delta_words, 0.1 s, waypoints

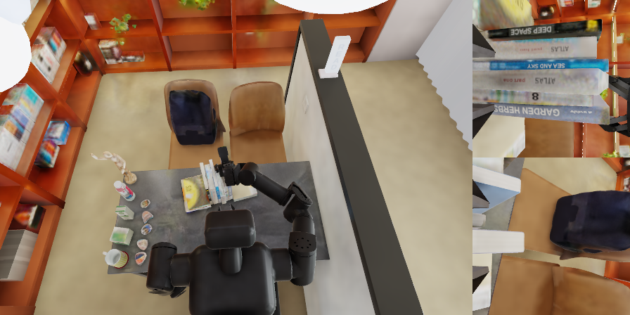R -94 1243 658, -19 73 65, 96 0 28, 60. L -87 1374 462, -24 12 96, 97 0 25, 50. Camera 1480, -2 87 49, 100 2 0

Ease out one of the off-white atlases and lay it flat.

R down 4 near 3 tipaway 0 open 1 L down 1 away 1 tipaway 0
